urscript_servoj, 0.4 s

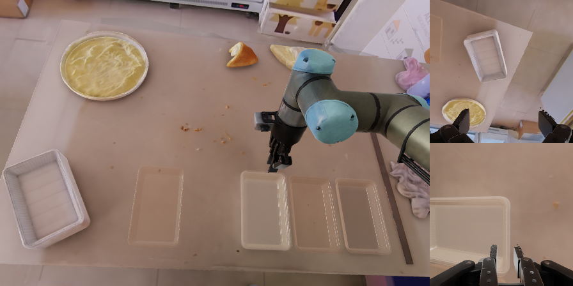R joints 76 -78 113 -104 -89 94, 429 -268 77, -33 10 -94, 90 -27 -35, 24. L joints 72 -127 111 -103 -82 -16, 375 368 426, 48 1 -87, -2 100 0, 87. Camera 246 36 750, 37 -22 -90, -25 -96 13
servoj([1.3334, -1.3656, 1.9656, -1.8177, -1.5611, 1.6324]) # right
rq_move(185) # right
servoj([1.2603, -2.2079, 1.9435, -1.8009, -1.4252, -0.2748]) # left
rq_move(2) # left

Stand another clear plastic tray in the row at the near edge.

servoj([1.3336, -1.3431, 2.0264, -1.9020, -1.5618, 1.6326]) # right
rq_move(191) # right
